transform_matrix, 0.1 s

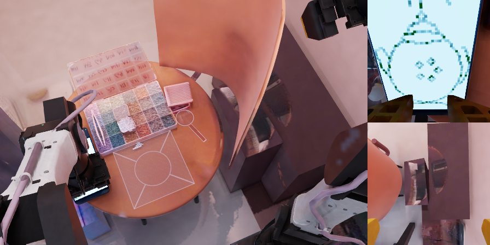R 274 -353 301, 45 1 -89, -3 -100 -3, 94. L 260 149 22, 0 0 -100, 1 -100 0, 31. Camera -24 55 785, 41 -17 -90, -39 -92 0
right matrix: 0.892 -0.030 0.452 0.274 -0.039 -0.999 0.010 -0.353 0.451 -0.027 -0.892 0.301; gripper: 0.094
left matrix: 1.000 0.007 -0.003 0.260 0.007 -1.000 0.002 0.149 -0.003 -0.002 -1.000 0.022; gripper: 0.031

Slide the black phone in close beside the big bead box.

right matrix: 0.891 -0.030 0.453 0.275 -0.039 -0.999 0.010 -0.353 0.452 -0.026 -0.892 0.301
left matrix: 1.000 0.007 -0.009 0.267 0.007 -1.000 0.002 0.149 -0.009 -0.002 -1.000 0.020; gripper: 0.030
